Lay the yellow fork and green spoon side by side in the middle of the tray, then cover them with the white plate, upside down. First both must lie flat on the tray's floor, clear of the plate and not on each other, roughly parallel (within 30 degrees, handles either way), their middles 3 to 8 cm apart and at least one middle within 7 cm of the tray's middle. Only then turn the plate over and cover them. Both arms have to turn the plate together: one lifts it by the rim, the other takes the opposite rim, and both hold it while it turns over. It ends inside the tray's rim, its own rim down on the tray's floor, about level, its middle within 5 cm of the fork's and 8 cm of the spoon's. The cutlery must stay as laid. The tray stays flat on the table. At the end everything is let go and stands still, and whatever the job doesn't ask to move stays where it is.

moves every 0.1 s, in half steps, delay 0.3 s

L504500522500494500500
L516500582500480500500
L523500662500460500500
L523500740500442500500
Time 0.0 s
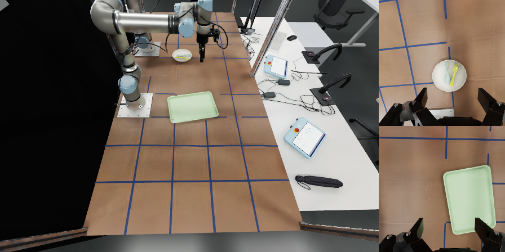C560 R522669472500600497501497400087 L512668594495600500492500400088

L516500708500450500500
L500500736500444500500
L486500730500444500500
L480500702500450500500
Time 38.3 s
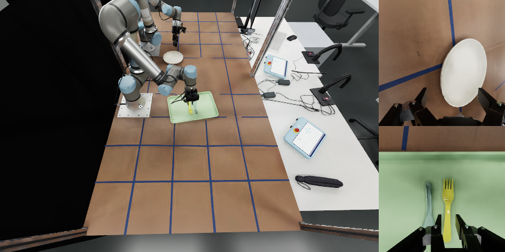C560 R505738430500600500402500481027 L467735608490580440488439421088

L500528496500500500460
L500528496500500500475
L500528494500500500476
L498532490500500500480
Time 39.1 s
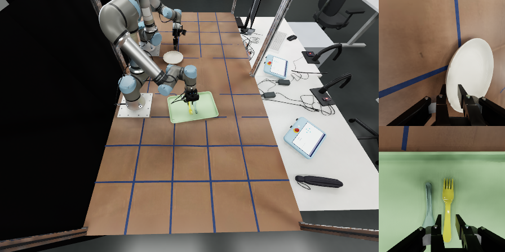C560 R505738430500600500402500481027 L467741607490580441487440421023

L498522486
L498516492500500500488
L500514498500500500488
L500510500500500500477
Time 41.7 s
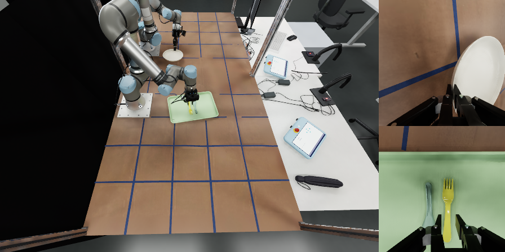C560 R505738430500600500402500481027 L466741605490580441487440421005

L500484500
L502492500
L502496500
L502496502
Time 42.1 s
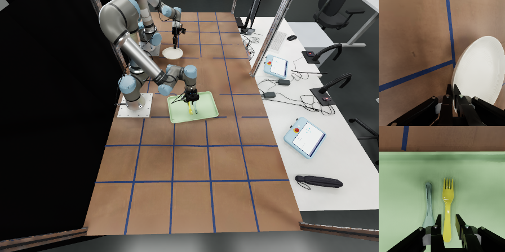C560 R505738430500600500402500481027 L466736605490580441487440421005

hold
hold
hold
L508494500
L530478501502498500496
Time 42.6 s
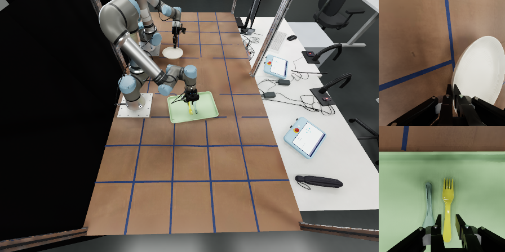C560 R505738430500600500402500481027 L466735606490580441487440421005

L564452501504496500496
L604418492508492500496
L642380477510488500496
L673340451510486500496
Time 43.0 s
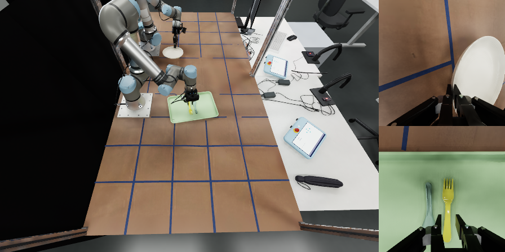C560 R505738430500600500402500481027 L468734606491580441487440421005

L641366453508488500496
L651338423506488500496
L654310387502486498496
L620344402502490498496
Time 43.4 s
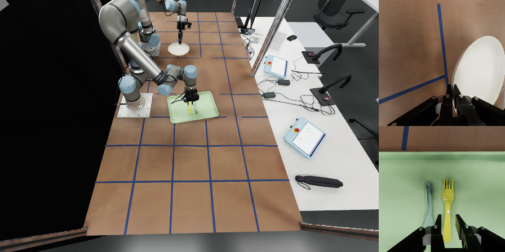C560 R505738430500600500402500481027 L483721604493583444491444418005

L622314368498488498496
L609292338496488498496
L583330364496490500496
L571312341494490500496
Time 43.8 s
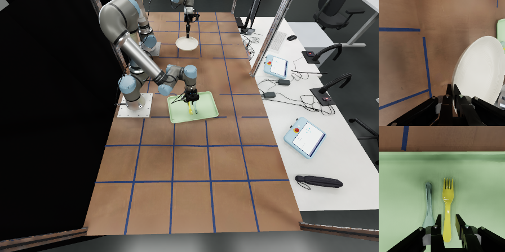C560 R505738430500600500402500481027 L501701594497584445495445416005

L553308329492492500496
L535348363492494500496
L521348360490496502496
L510366374492496502496
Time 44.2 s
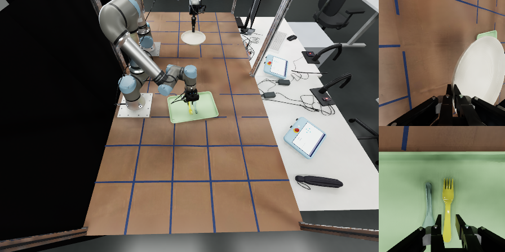C560 R505738430500600500402500481027 L512679576500583444498444417005

L504390394492496502496
L501424426
L499454454
L500478476
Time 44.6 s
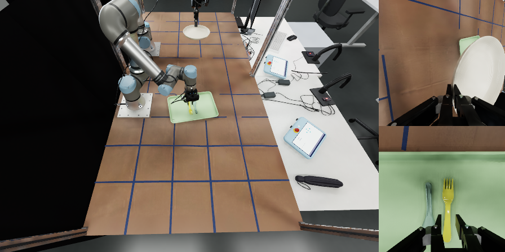C560 R505738430500600500402500481027 L516659559501581441500441419005

L502492488
L502498494
hold
hold
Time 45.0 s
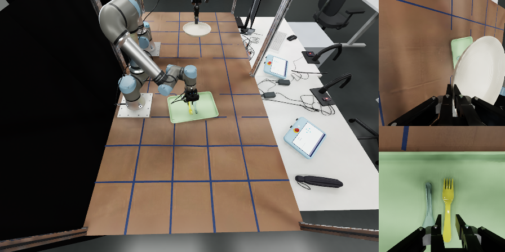C560 R505738430500600500402500481027 L515652552501580440501440420005

hold
hold
hold
hold
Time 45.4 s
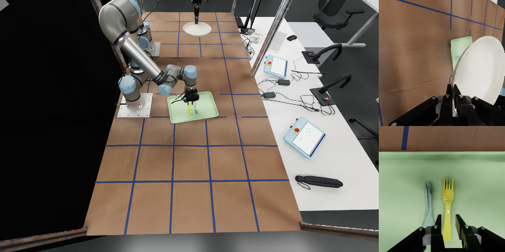C560 R504738430500600500402500481027 L516652551501580440501440420005

R502496504502498500500
R510488514506492500500
R521474528512482500500
R535454547518470498500
R547432567526456496500
R558410587532444493500
R564386607538432489500
R564360625544424485500
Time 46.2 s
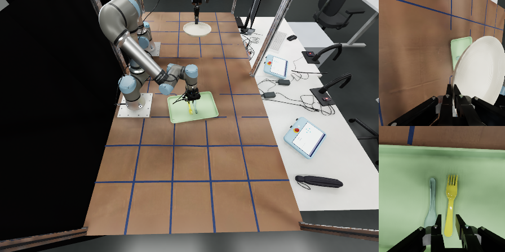C560 R506735433500600504403501475027 L516652552501580440501440420005

R563336639548418481500
R557314651552414475500
R547292659553412471500
R532334625542434475500
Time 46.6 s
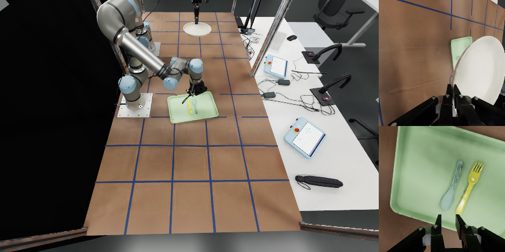C560 R514723445500598520413510451027 L516652552501580440501440420005

R524322628543436471500
R514312630543436469500
R509290640547434463500
R504330610537448469500
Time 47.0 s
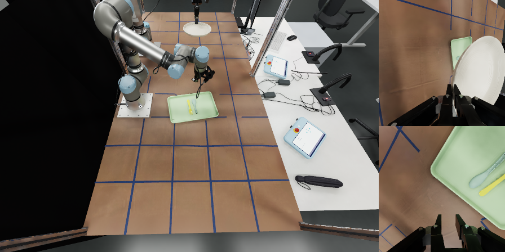C560 R520701462500592540436530429027 L516652552501580440501440420005

R496322612537448467500
R488318610537452465500
R482310612539452463500
R478312608539456463500
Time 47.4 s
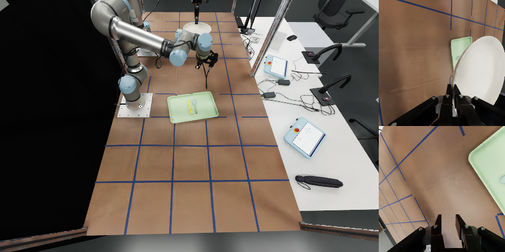C560 R521679477499583555461551423027 L516652552501580440501440420005

R476328596535460465500
R477356578529468469500
R481392556522478478500
R487428536514486484500
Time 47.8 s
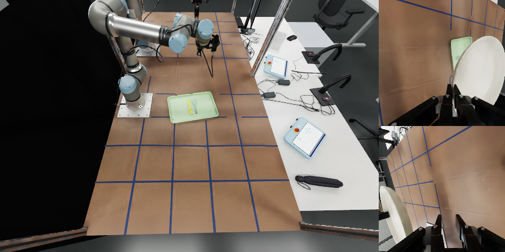C560 R520658490498574568484566427027 L516652552501580440501440420005

R492458522508492490500
R496476512504496494500
R498488506
R498492502
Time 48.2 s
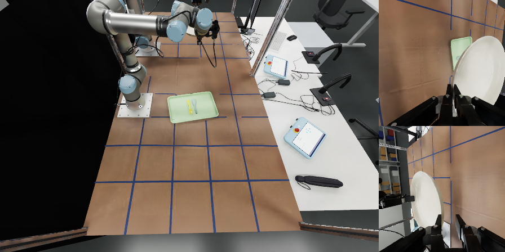C560 R517644498497567574499574433027 L516652552501580440501440420005

R500494502
R500496500
hold
hold
